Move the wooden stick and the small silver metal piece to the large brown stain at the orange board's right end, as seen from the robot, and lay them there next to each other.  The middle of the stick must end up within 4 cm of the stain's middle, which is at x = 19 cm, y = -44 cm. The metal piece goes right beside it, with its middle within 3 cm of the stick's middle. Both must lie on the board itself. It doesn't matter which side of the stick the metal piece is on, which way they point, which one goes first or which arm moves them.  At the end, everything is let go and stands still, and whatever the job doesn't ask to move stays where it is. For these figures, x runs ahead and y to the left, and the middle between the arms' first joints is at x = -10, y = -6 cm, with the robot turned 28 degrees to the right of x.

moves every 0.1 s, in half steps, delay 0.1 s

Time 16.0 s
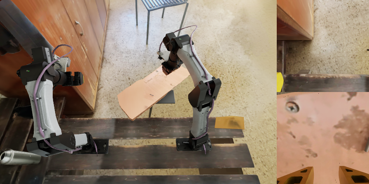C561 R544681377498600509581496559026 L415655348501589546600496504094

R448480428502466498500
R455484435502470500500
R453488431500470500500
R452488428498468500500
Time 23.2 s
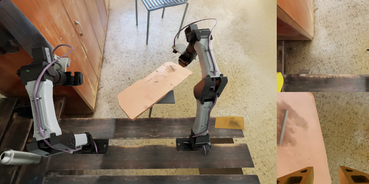C561 R569680394499598517568488573026 L415655348501589546600496504094

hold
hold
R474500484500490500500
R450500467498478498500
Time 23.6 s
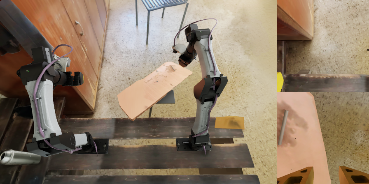C561 R569680394499599517567488573026 L415655348501589546600496504094

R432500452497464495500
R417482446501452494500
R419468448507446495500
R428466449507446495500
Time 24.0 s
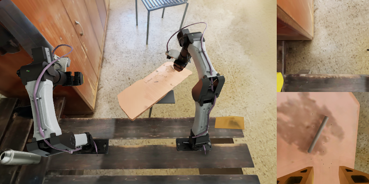C561 R559684389498599511554492584026 L415655348501589546600496504094

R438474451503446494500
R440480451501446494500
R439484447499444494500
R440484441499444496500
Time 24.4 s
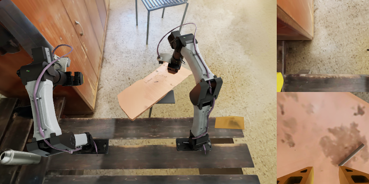C561 R548682384497599511530491595026 L415655348501589546600496504094

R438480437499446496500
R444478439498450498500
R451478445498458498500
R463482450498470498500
